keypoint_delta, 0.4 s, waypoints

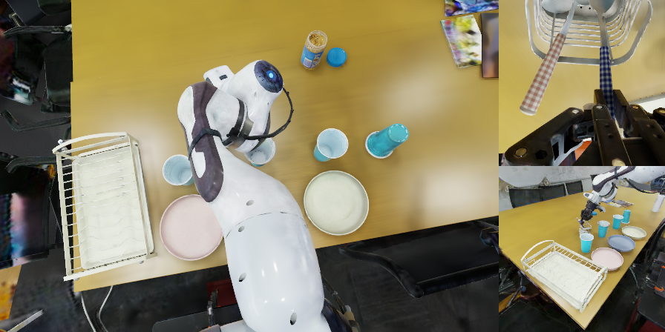R -149 718 301, -52 85 9, -21 -2 -98, 14. Camera 864, -2 98 22, 100 2 0

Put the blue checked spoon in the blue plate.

R480385504497498487502499513
